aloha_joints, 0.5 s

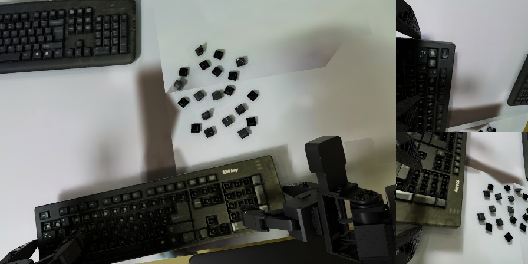R joints 1 -18 47 -111 -66 41 -43, 261 99 41, 35 47 -81, 26 -88 -40, 92. L joints 43 38 33 -102 48 43 -27, 253 479 41, 55 -27 -79, 2 -94 34, 92. Camera 180 175 865, 26 2 -96, -15 -99 -7
[0.757, 0.659, 0.575, -1.772, 0.838, 0.757, -0.477, 1.00, 0.019, -0.317, 0.826, -1.940, -1.144, 0.707, -0.747, 1.00]

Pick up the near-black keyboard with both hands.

[0.862, 0.374, 0.445, -2.146, 0.845, 0.756, -0.194, 1.00, -0.042, -0.591, 0.649, -2.003, -1.315, 0.835, -0.570, 1.00]
